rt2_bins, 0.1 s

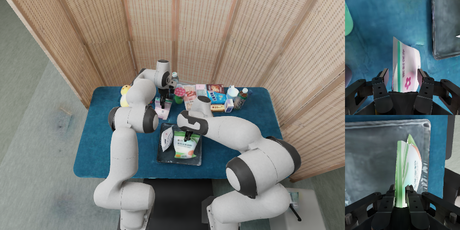R 369 -13 141, -26 20 -95, -96 9 28, 11. L 645 153 85, -34 -2 -94, -94 11 33, 51. Camera -88 47 1193, 51 3 -86, 7 -100 1

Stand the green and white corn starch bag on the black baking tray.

0 127 128 126 128 129 127 255 128 128 128 128 128 128 101
